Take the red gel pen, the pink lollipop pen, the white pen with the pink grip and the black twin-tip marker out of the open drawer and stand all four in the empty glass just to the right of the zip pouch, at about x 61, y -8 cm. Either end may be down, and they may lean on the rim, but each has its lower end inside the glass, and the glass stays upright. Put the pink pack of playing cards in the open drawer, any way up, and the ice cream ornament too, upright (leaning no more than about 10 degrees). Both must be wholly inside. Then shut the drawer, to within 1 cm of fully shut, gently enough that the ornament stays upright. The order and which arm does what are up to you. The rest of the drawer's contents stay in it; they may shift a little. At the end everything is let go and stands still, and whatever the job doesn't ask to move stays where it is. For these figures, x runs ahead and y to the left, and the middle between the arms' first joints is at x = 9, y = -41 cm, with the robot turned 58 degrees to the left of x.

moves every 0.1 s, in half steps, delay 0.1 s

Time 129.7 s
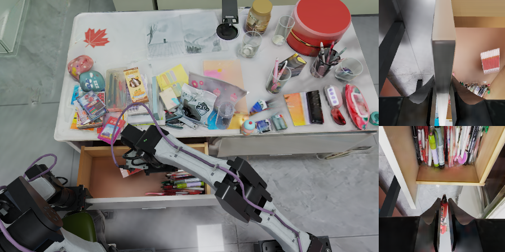C567 R490723311504600498496502600010 L413745287500600503498497600017

R499416476501504508491 L502500488
R497416477503504508491 L502500488
R496420481503502508491 L502500488
R495434489503500506491 L502500488
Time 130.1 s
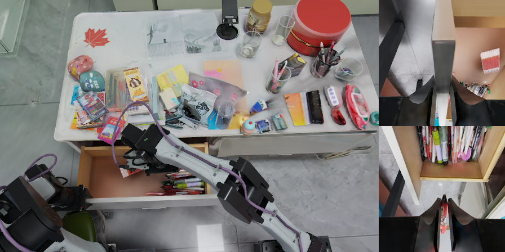C567 R491720309504600497498504600010 L413745287500600503498497600017

R497458492 L502500488
R499484492 L502500488
R501504492 L502500488
R499508494 L502500488
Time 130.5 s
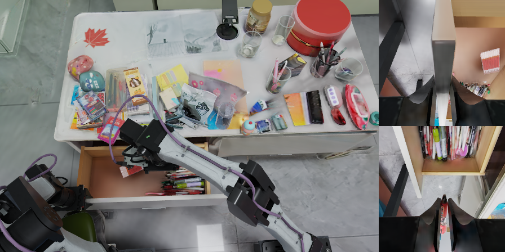C567 R491711309501600498499502600010 L413745287500600503498497600017

R498508498 L502500488
R500508500 L502500488
R500508500 L502500488
R500508502 L502500488
R500508502 L502500488
R500508502 L502500488
R500508502 L502500488
R500508500 L502500488
R527486522509510511491 L502500488
R555466542515520522491 L502500488
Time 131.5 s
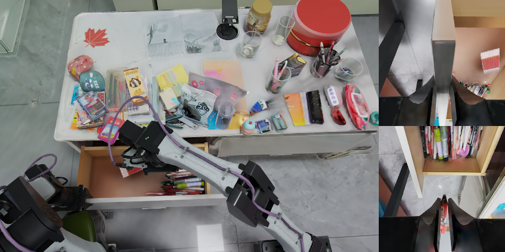C567 R491712308502600498498502600010 L413745287500600503498497600017

R571438562524528535491 L502500488
R562406595536534551491 L502500488
R553402604541536556491 L502500488
R550414595540534552491 L502500488
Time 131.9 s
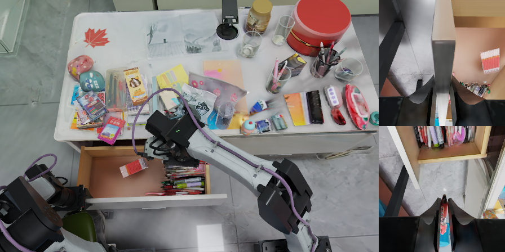C567 R506705313492600504511497599010 L413745287500600503498497600017

R551426589536532547491 L502500488
R553428590534532547491 L502500488
R556422592536532547491 L502500488
R556416592538532549491 L502500488
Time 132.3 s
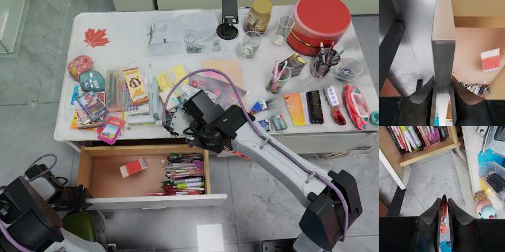C567 R517696322478596518528488595010 L413745287500600503498497600017

R556412592540532550491 L502500488
R558410592540532550491 L502500488
R558408592540530548491 L502500488
R560406593540530548491 L502500488
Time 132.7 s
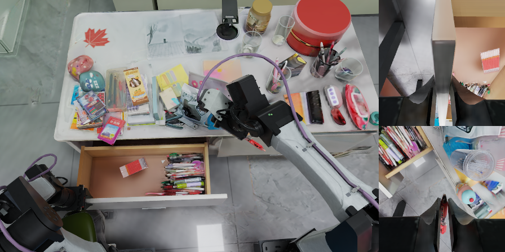C567 R532686334465586537550483585010 L413745287500600503498497600017

R562404593540530548491 L502500488
R565400591542530546491 L502500488
R565398591544530546491 L502500488
R567394590544528546491 L502500488
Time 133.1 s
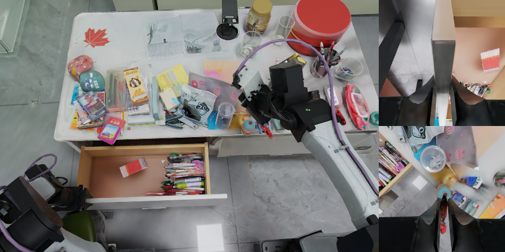C567 R546677345459573554568485572010 L413745287500600503498497600017

R569390590547528544491 L502500488
R571386590547530544491 L502500488
R563388587545526540491 L502500488
R558392582546524536491 L502500488
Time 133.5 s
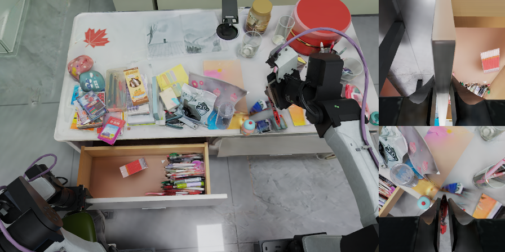C567 R559668355458558570582491557010 L413745287500600503498497600017

R547400575542518530491 L502500488
R544406582541518528491 L502500488
R546412591539518525491 L502500488
R541422588536516521491 L502500488
